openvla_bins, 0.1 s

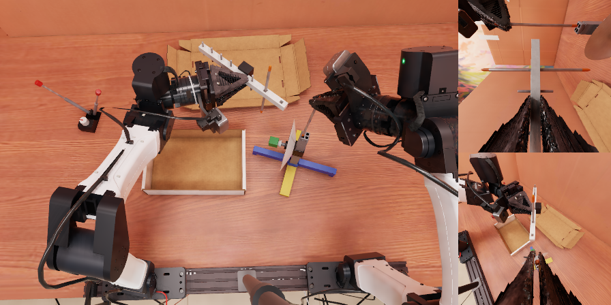R 159 -89 576, -62 -28 74, 62 -74 24, 4. L 24 -147 668, 97 -21 8, 0 35 94, 14. Camera 885, -1 -33 -95

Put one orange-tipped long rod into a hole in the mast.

128 129 129 128 128 128 0 128 128 128 128 128 128 0
